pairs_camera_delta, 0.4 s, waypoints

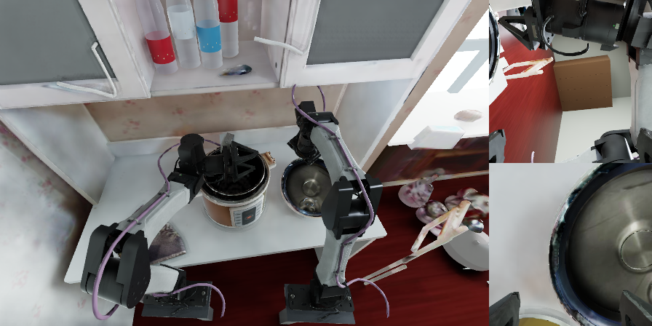R 223 -32 815, 14 33 94, 61 71 -34, 62. L 24 -5 648, 99 -9 14, 7 -52 -85, 81. Camera 823, 0 -63 -78

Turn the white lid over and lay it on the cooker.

R: position x=-27 y=+15 z=+65 rotation rx=-14.6 ry=+2.2 rz=-0.9 grip=+1 | L: position x=+0 y=+0 z=+0 rotation rx=+0.0 ry=+0.1 rz=+0.0 grip=+1
